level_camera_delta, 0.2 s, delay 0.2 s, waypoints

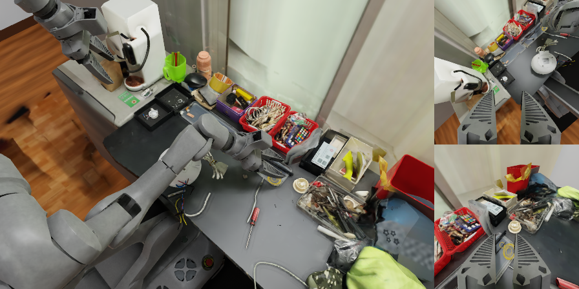R 221 885 503, 76 64 1, -1 2 -100, 52. L -318 615 685, 25 94 23, 9 22 -97, 74. Camera 955, 1 83 56, 100 -1 0

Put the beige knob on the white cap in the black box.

R518504484499505500501 L499500499500500500501
